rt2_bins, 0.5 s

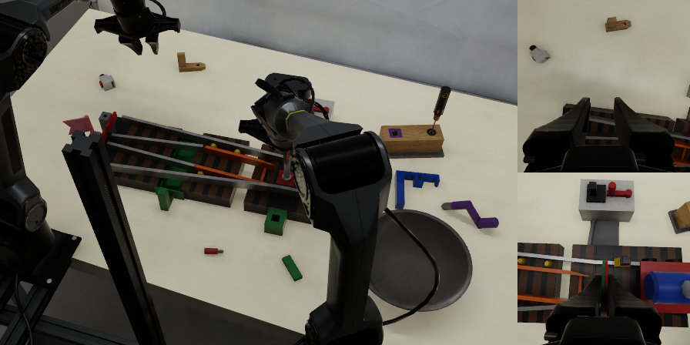R 334 -73 139, 48 8 -87, 17 -99 0, 6. L 418 272 186, 26 2 -96, 33 -94 7, 28. Camera -360 -317 960, 57 25 -78, 40 -92 0

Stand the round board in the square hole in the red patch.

0 127 128 129 128 129 127 206 128 128 128 128 128 128 183
